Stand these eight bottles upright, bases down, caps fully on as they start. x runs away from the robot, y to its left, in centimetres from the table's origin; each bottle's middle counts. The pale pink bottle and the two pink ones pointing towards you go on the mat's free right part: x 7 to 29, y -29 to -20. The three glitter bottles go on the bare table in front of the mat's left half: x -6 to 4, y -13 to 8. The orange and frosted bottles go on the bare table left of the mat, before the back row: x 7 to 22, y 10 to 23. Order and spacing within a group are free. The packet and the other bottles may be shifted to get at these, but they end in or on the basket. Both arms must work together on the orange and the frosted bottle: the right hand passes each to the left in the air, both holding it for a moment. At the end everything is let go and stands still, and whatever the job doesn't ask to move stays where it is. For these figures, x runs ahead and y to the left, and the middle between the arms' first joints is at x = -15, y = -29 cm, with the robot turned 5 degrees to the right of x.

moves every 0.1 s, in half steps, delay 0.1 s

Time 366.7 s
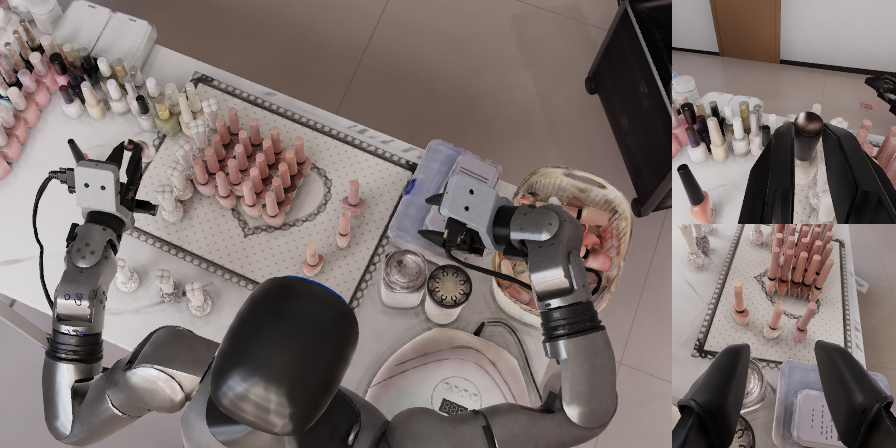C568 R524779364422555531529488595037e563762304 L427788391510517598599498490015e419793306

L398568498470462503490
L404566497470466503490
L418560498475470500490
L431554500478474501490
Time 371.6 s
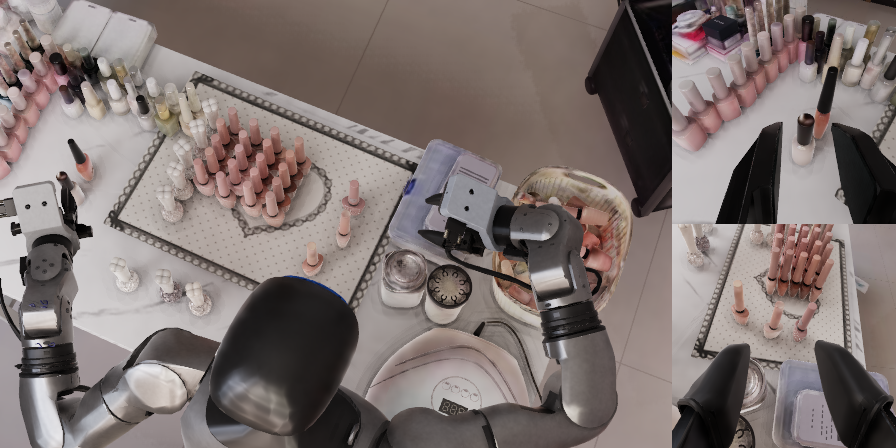C568 R524779364422555531529488595037e563762304 L403799382479540590598502521028e417789300

L495498491
L494504494
L494506494
L494508494
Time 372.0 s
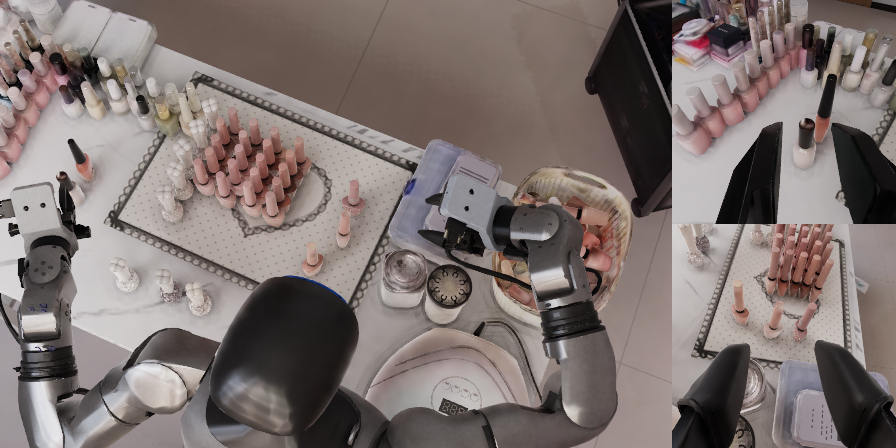C568 R524779364422555531529488595037e563762304 L403798382479538590598503521028e417788299

L495508496
L495506496
L496504497
hold
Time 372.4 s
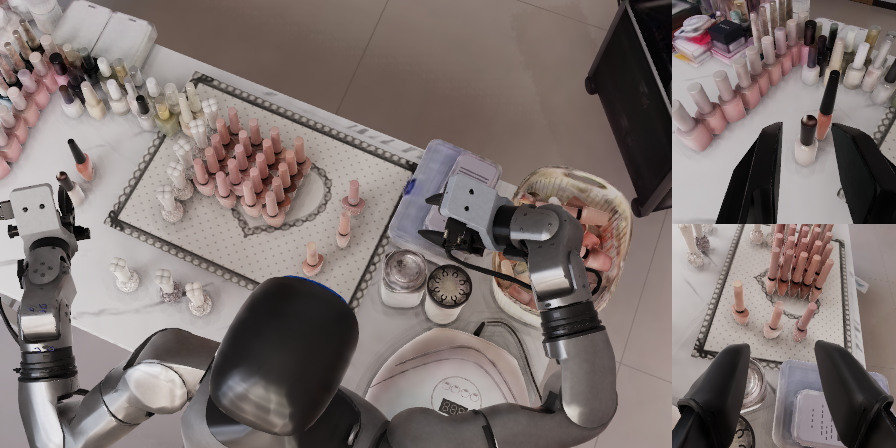C568 R524779364422555531529488595037e563762304 L403798381479539590597503522028e417788299

hold
hold
hold
hold
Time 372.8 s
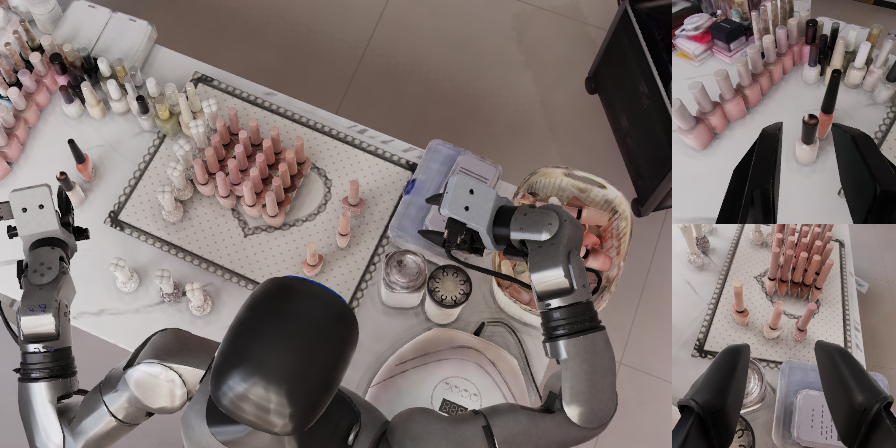C568 R524779364422555531529488595037e563762304 L403799381478539589597503522028e417788299

hold
hold
hold
hold
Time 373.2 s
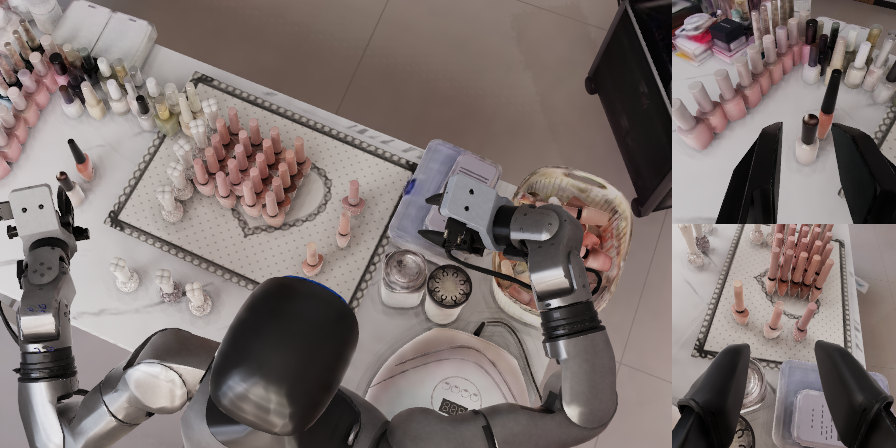C568 R524779364422555531529488595037e563762304 L403799381478539589597503522028e417788299

hold
hold
hold
hold
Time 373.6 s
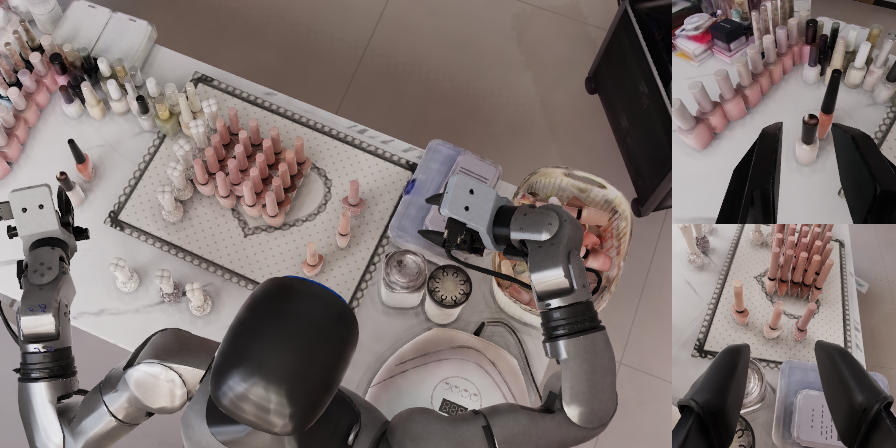C568 R524779364422555531529488595037e563762304 L403799381478539589597503522028e417788299

done
